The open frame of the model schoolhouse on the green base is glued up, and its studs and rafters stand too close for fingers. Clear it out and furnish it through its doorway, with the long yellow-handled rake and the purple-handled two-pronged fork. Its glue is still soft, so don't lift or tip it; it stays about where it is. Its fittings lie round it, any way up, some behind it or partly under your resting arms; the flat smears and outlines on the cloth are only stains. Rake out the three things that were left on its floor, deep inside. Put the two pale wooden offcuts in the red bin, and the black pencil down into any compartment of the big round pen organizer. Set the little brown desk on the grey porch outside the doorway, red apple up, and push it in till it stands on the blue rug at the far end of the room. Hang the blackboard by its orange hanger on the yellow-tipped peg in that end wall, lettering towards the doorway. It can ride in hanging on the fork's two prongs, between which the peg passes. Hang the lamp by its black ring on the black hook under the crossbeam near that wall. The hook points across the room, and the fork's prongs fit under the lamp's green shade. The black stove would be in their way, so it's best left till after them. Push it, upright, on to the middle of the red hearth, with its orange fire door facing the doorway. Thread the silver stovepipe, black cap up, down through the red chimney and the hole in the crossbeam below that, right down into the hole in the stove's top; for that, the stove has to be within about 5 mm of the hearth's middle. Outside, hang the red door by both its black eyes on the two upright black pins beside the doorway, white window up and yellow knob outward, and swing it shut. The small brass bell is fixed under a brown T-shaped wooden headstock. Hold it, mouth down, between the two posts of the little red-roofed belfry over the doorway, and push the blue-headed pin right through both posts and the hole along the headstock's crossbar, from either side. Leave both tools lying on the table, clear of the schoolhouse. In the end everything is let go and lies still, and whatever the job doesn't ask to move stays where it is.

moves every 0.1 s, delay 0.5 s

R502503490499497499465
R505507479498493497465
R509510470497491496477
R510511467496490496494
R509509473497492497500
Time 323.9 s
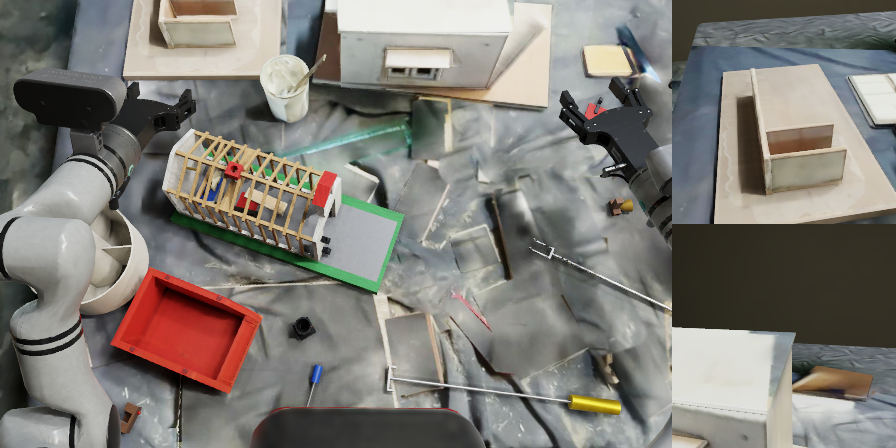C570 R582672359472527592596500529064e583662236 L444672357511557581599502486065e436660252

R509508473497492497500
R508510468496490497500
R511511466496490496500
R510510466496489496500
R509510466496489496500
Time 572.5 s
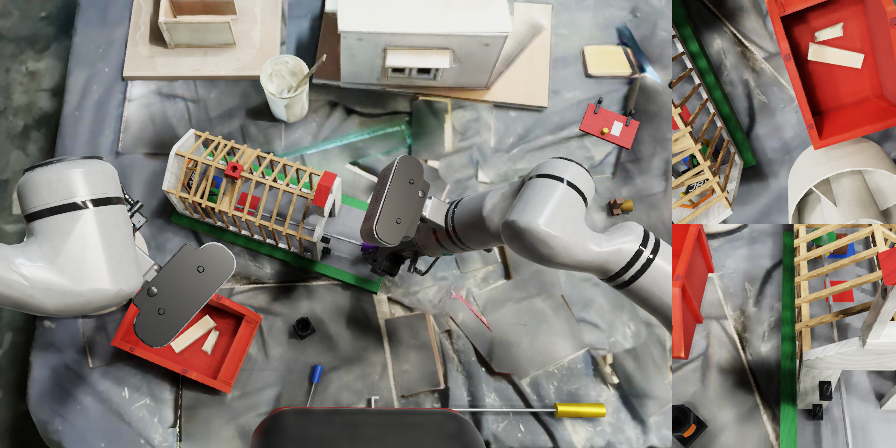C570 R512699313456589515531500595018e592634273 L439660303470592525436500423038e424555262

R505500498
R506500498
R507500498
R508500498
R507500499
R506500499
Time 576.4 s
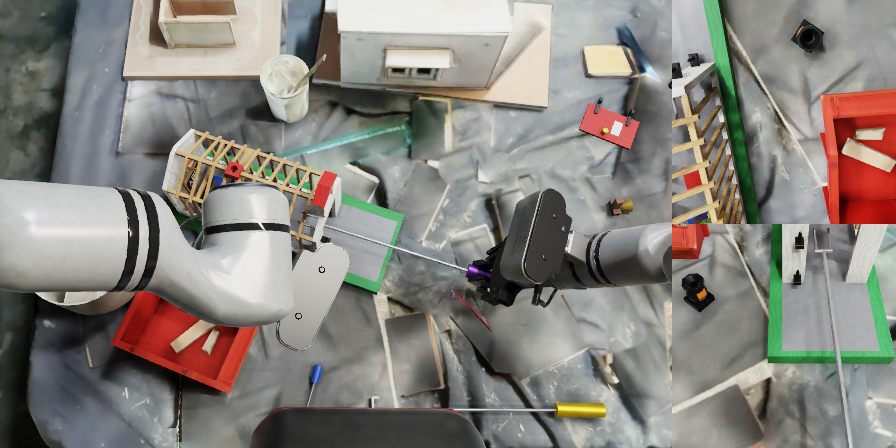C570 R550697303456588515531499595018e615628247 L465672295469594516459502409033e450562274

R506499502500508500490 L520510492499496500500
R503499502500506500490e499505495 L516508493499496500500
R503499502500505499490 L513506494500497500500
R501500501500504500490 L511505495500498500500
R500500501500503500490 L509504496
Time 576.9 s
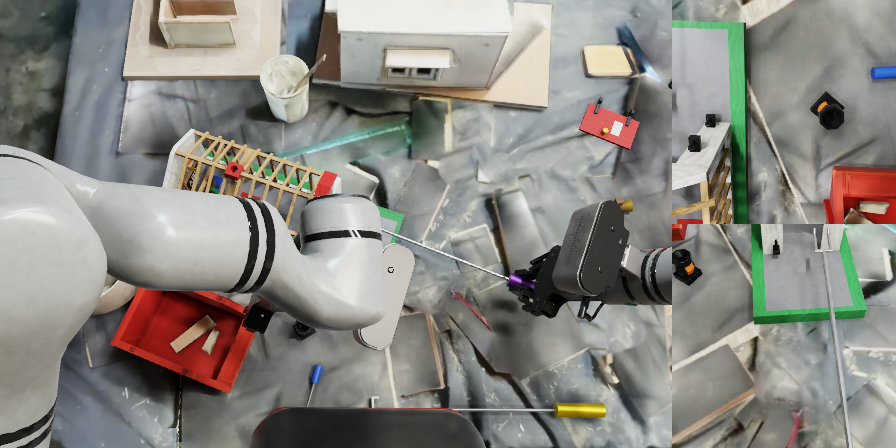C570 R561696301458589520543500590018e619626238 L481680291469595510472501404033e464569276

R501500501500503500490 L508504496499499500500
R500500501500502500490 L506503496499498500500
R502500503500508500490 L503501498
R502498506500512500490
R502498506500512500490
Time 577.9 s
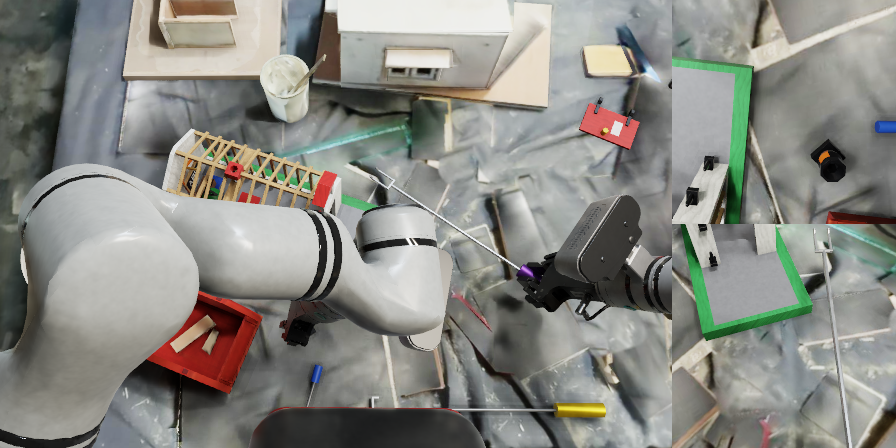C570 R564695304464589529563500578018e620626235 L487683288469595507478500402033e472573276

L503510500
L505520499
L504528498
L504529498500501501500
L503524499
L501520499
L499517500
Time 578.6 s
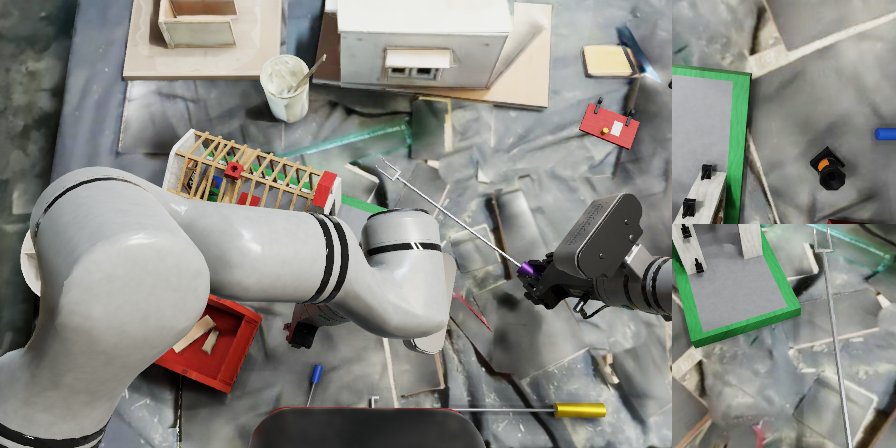C570 R564695304464589529563500578018e620627235 L489688288469595507478500402033e474577276

L498515500
L498512501
L498509501
L497508501
L496508502
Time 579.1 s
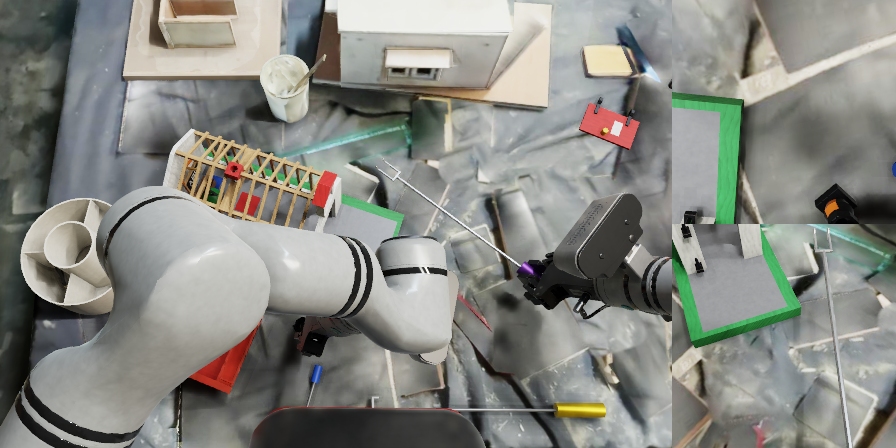C570 R564695304464589529563500578018e620627235 L491698287469595507477500403033e478583277

L496508502
L497508501
L497506501
L498503501
L499501501
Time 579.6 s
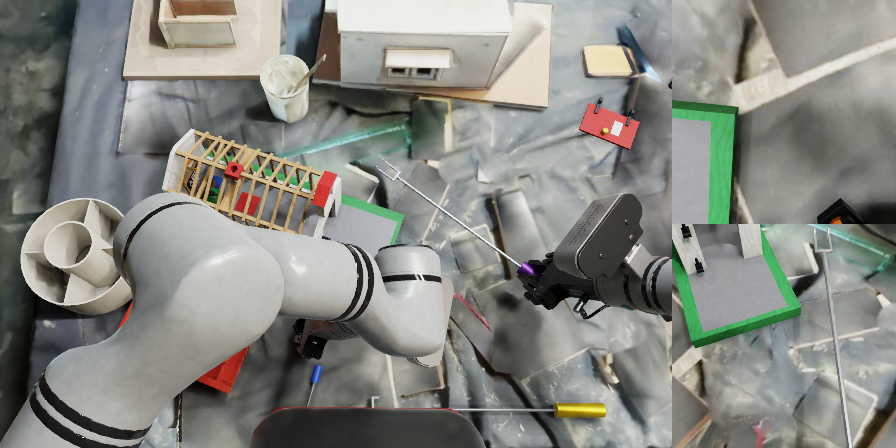C570 R564695304464589529563500578018e620627235 L490703287469595507477500403033e479587277

hold
hold
hold
hold
hold
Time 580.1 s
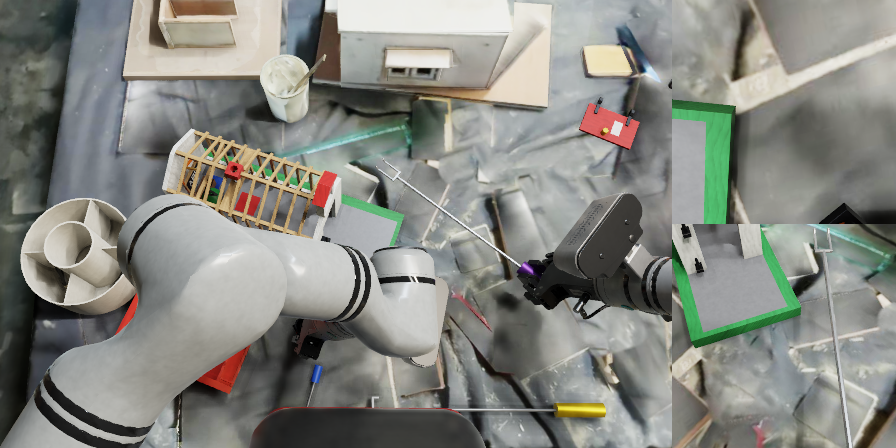C570 R564695304464589529563500578018e620627235 L490705287468595507477500403033e479588278

L499500501500500500467
L499500500500500500467
L500500500500500500479
L500500500500500500479
L500500500500500500479
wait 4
L501489500500501500490
L503478500500502500490
L515472503501508499490
L525473504501514499490
L530477503500517500490
L530479504500518500490
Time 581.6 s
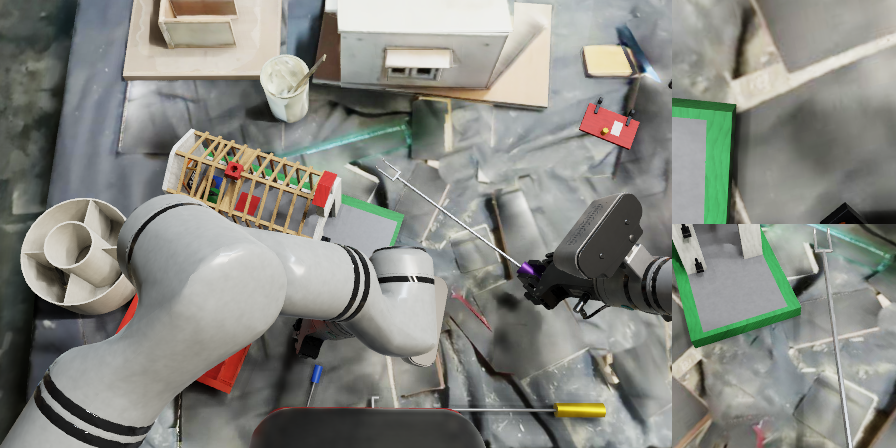C570 R564695304464589529563500578018e620627235 L489704287468594507477500403022e480587277

L520489507500518500490
L511496512501518500490
L508501522501519500490
L508503530500519500490
L508505535500517500490
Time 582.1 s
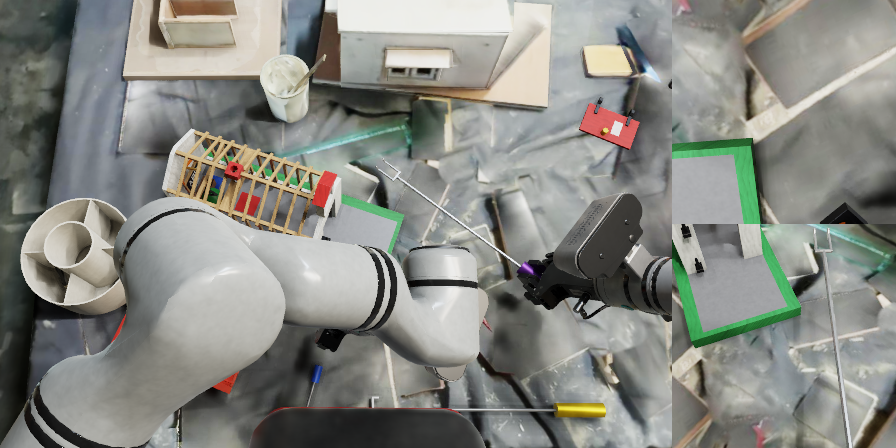C570 R564695304464589529563500578018e620627235 L502691290472595516450500413022e481582275

L506506534500516500490
L504504521500509500490
L503504520500508500490
L505505522500512500490
L504504520501509499490
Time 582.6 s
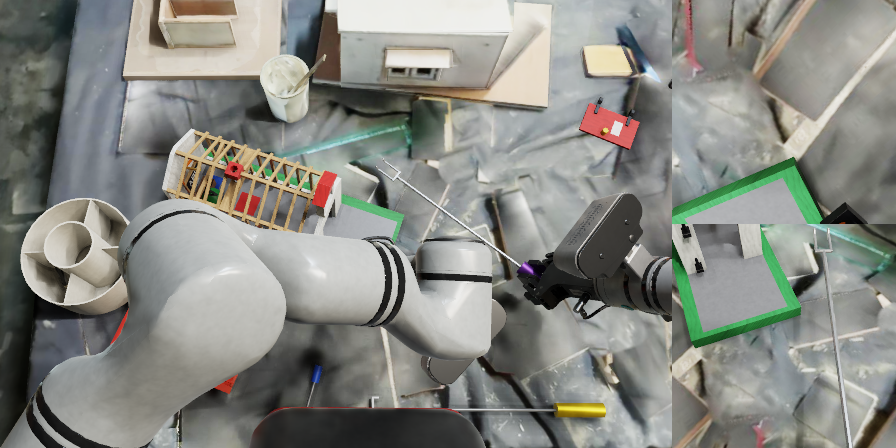C570 R564695304464589529563500578018e620627235 L506691302478595524425500434022e481583275

L503507514500507500490
L502508512500506500490
L502509509500505500490
L501506506500503500490
L501507503
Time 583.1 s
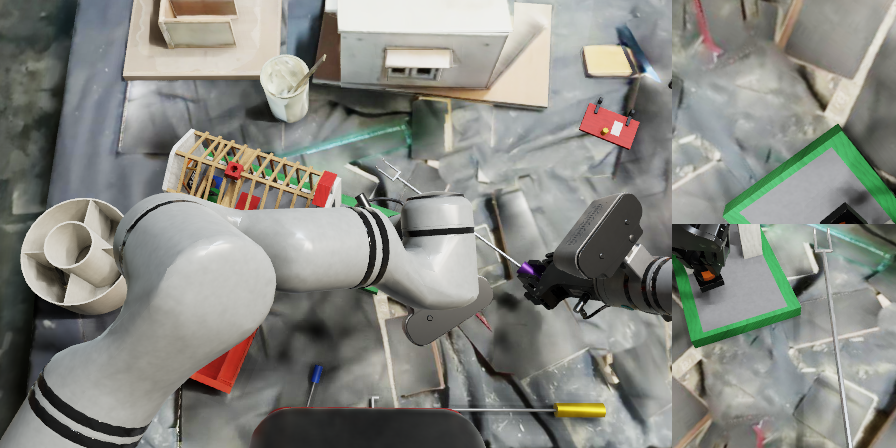C570 R564695304464589529563500578018e620627235 L509693315484594529413500451022e479588278

L500507501
L500508499
L500508500
L500508500
L500505500
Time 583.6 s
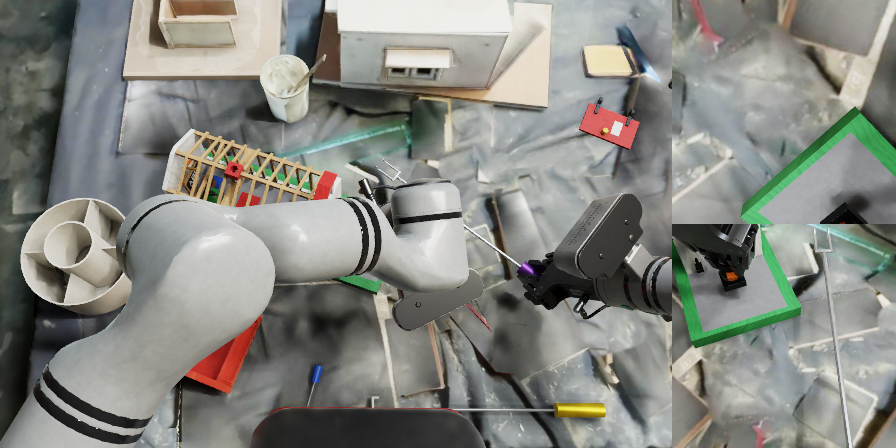C570 R564695304464589529563500578018e620627235 L509697318486594530410501456022e478591279

L500502500
hold
hold
hold
L500501500500500500514
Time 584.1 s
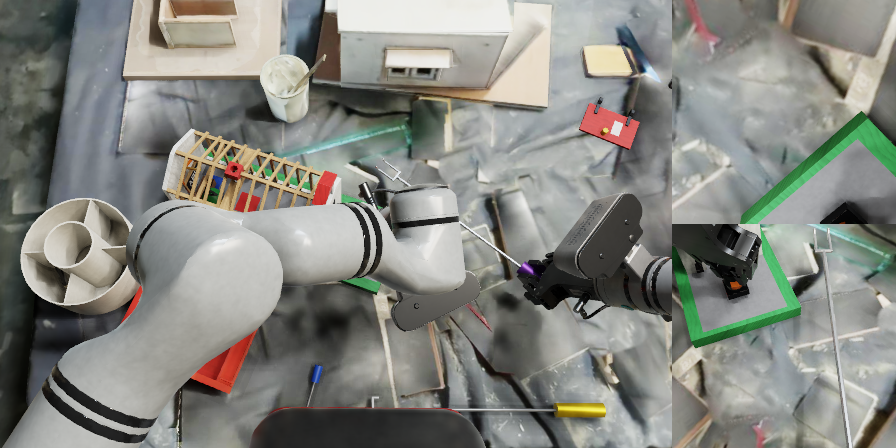C570 R564695304464589529563500578018e620627235 L509700318486594530410500457022e479593279

L500501500500500500511
L500500500500500500509
hold
hold
hold
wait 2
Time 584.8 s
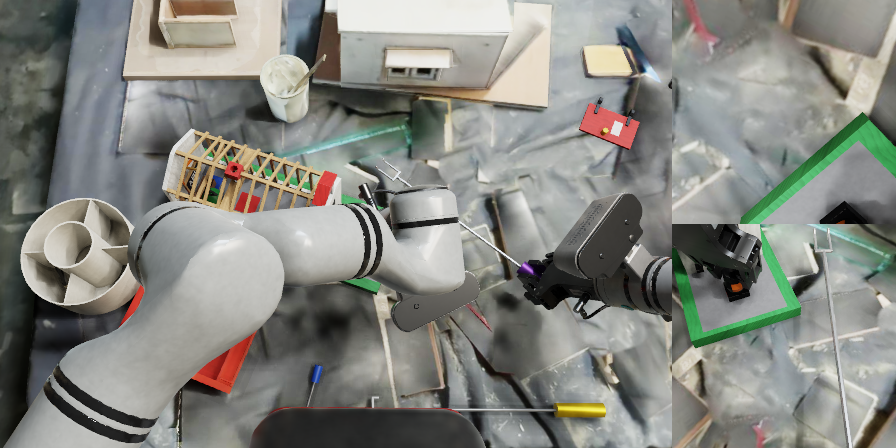C570 R564695304464589529563500578018e620627235 L509700318486594530410500457032e479593279

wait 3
L501490497
L502480495
R507498495500497500490 L504470494499501499500
R514496490500494499490 L502465493
R514498491499497499490 L502473496
R512498492499495499490 L495476493498502499500
R512498491499491498490 L487473487495504499500
R511498491498492498490 L486473490496502499500
R508499493498491499490 L480484489496504499500
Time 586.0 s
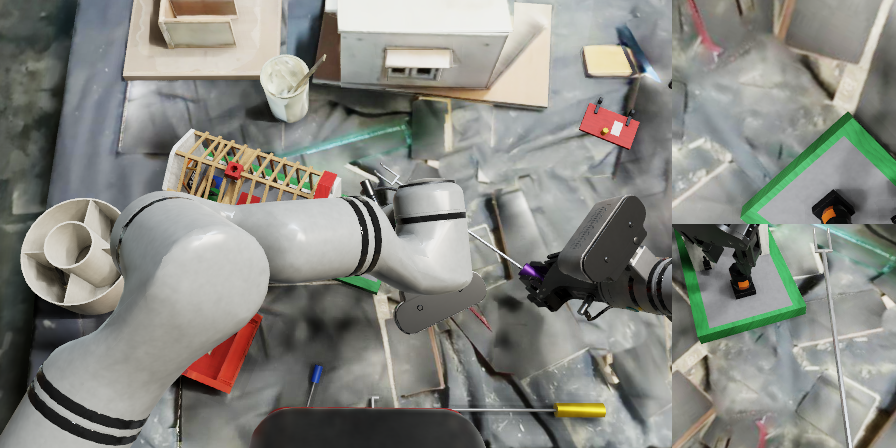C570 R567694302463589527559500581018e620625234 L510689316487595529410500457032e475585279

R506499495499489499490 L472494485494507499500
R505499495498490498490 L470496486494506499500
R503505495499492498490 L471498487494505499500
R503510496500494498490 L470500486494506499500
R502513496500495499490 L470502486494506499500
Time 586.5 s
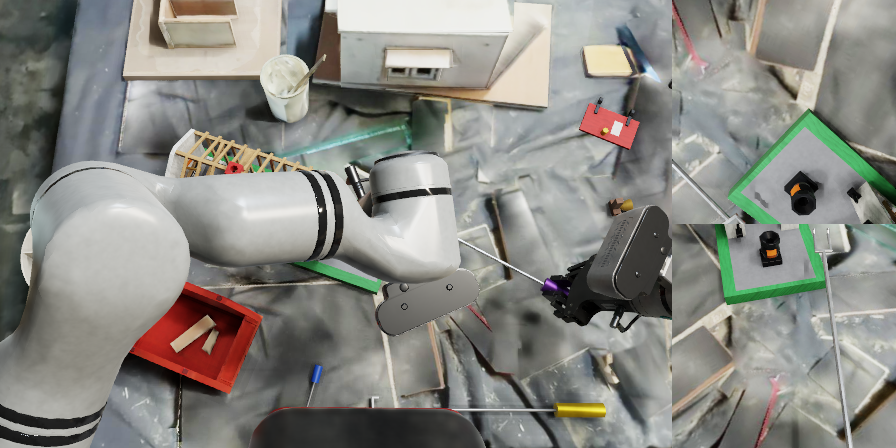C570 R571694297462590519545500589018e622622233 L502679309489597523406498465032e465576280

R501514498 L470502486494506499500
R500515500 L469502486494506499500
R500515500 L470503486495506499500
R499508500 L471503485495505499500
R499502499 L471503485495505499500
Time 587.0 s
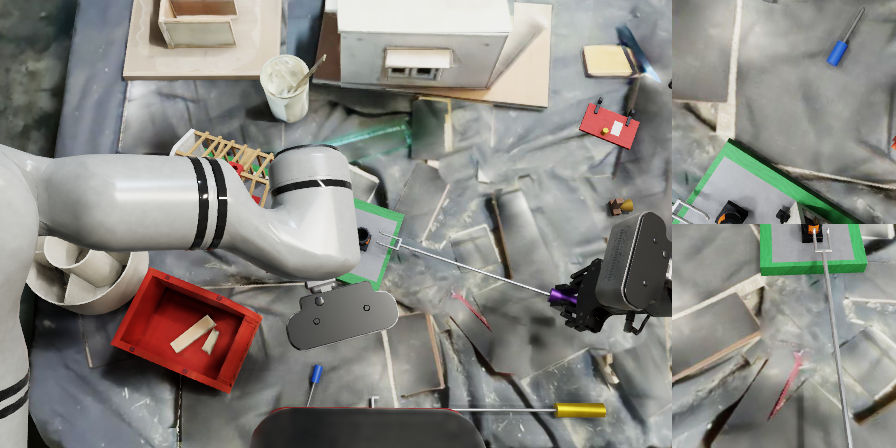C570 R573697295462592513533500594018e621622234 L487679302492599514403495477032e450572281

R500500500 L473503487496504499500
L483502492498502499500
L486502493
L486502491
L486502492
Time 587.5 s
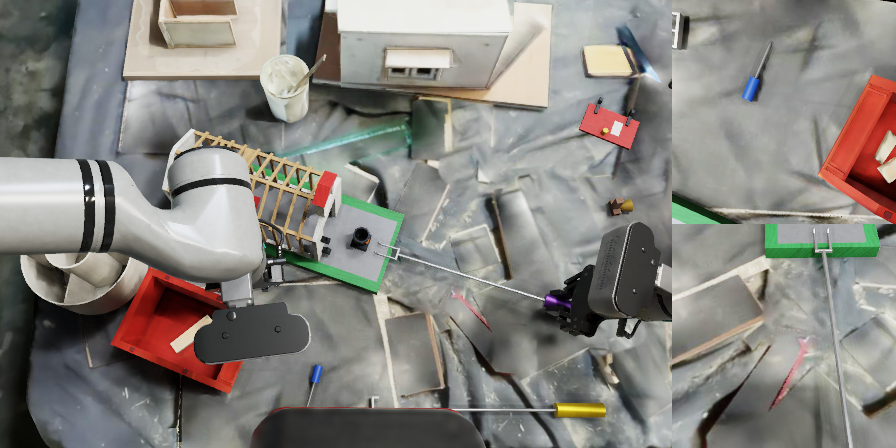C570 R573702295462592513533500594018e620625234 L472681294494600504401494489032e435571279

L490501494
L492501495500501500500
L493501496
L494501496
L494501496
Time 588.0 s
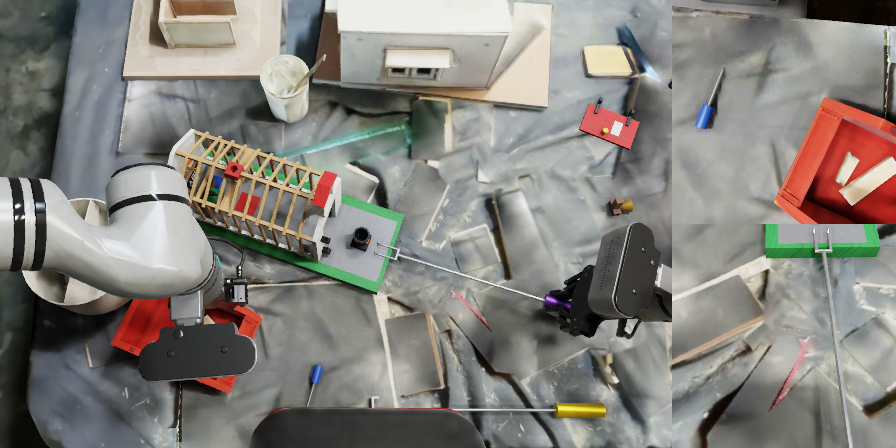C570 R573702295462592513533500594018e620625234 L463682289494600503400495492032e426570276

L494502496
L494501497
L497500498
hold
hold
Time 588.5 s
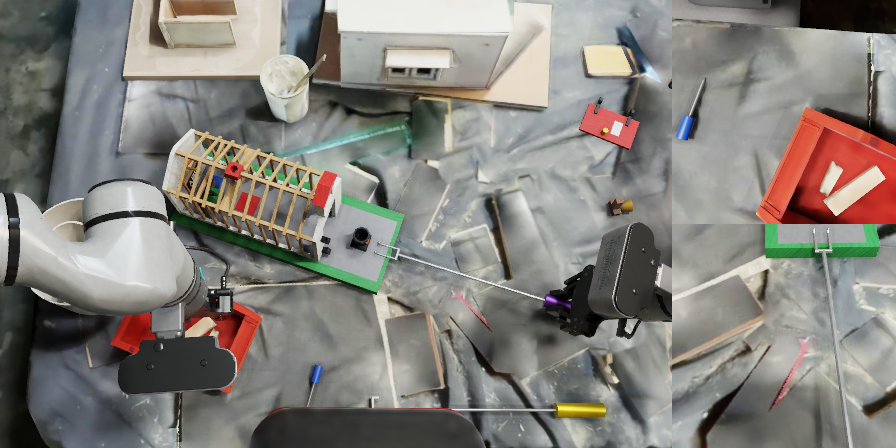C570 R573702295462592513533500594018e620625234 L460683287494600503400495493032e423569275

hold
R496501502
R492501503
R489501504
R487500505
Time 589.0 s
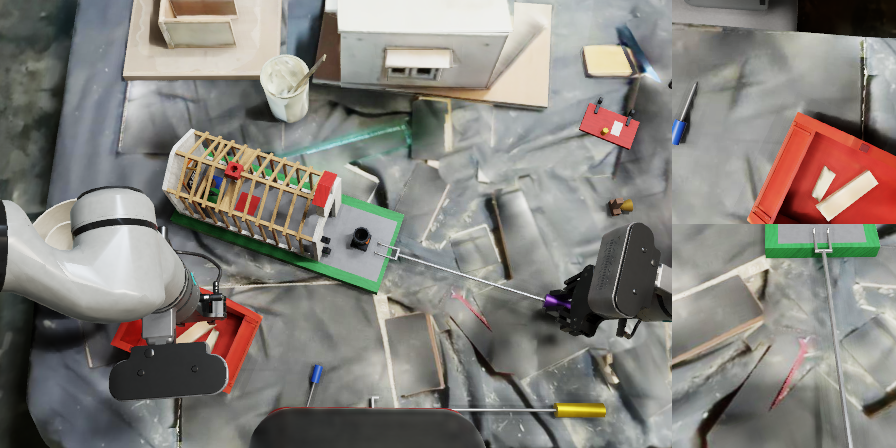C570 R573702295462592513533500594018e620625235 L459683286494600503400495493032e422569274

R484500505
R482500506
R481500506
R480499507
R479499507
R478500507
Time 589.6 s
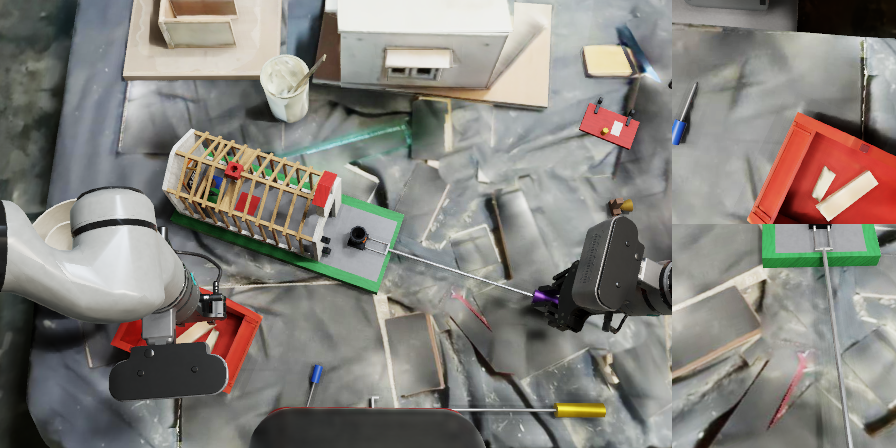C570 R568702297463592513534500594018e619626238 L459683286494600503400495493032e422569274

R477500507
R476499507
R475499508
R475500508
R477500507
